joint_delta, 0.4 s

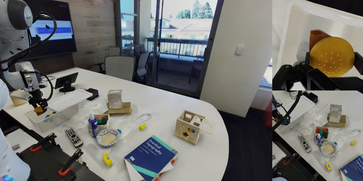R joints 33 39 18 -120 -29 157 60, 338 456 139, 1 1 -100, -22 98 1, 75. Camera -12 -520 669, 78 44 -43, 49 -87 0

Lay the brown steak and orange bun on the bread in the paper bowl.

R409383535345507530406461
